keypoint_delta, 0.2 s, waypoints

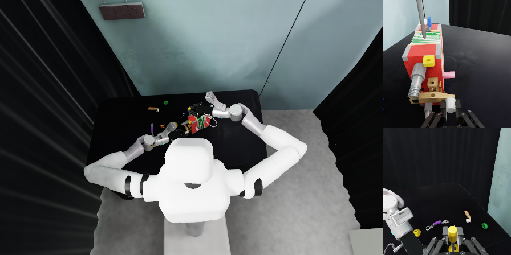R -7 974 653, -92 27 28, 27 -6 96, 13. L -36 1188 610, 82 38 43, 47 0 -88, 16. Camera 1278, 0 88 48, 100 0 0

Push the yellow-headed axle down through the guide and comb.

R499506501504498515497500489 L500500500492500513507501486
